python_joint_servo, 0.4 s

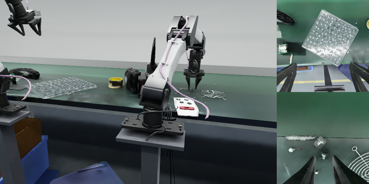R joints -15 143 124 -66 -1 -17, 483 -436 25, 7 0 -100, 4 -100 0, 28. L joints 12 75 91 -80 7 11, 275 349 300, 46 -2 -89, -1 -100 2, 90. Camera -577 -409 337, 92 23 -32, 25 -97 0
right.servo_j([-0.262, 2.501, 2.157, -1.159, -0.016, -0.302])
right.gripper.move(0.028)
left.servo_j([0.216, 1.302, 1.588, -1.393, 0.120, 0.196])
left.gripper.move(0.090)

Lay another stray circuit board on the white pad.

right.servo_j([-0.262, 2.530, 2.158, -1.165, -0.011, -0.302])
